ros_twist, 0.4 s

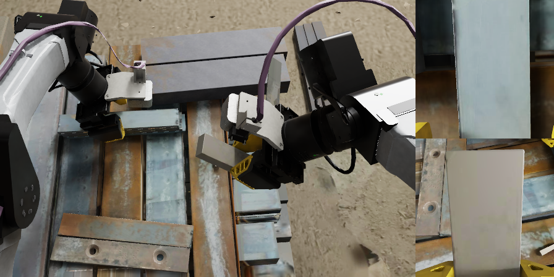R 333 -32 185, 5 73 -68, 100 -9 -2, 32. L 499 182 38, 4 -34 -94, -100 -6 -2, 67. Camera 48 9 735, 50 1 -86, 1 -100 0

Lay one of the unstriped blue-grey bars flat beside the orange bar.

right_twist: {linear: {x: 0.000, y: 0.000, z: 0.000}, angular: {x: 0.00, y: 0.00, z: 0.00}}
right_gripper: {position: 0.000}
left_twist: {linear: {x: -0.001, y: -0.002, z: 0.002}, angular: {x: 0.00, y: -0.01, z: -0.02}}
left_gripper: {position: 0.026}
